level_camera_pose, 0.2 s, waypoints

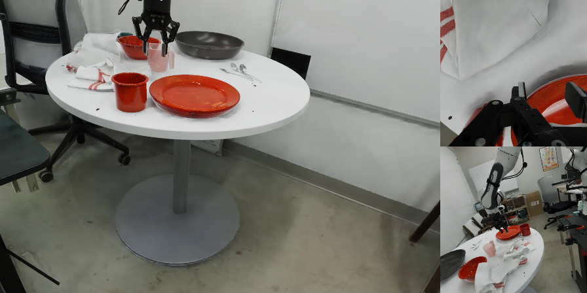R -170 256 911, -4 99 -12, 91 8 40, 46. Camera 361, 5 53 85, 99 -10 0
R458564478496599488591508540046

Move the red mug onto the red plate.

R453563469500598481596505528046
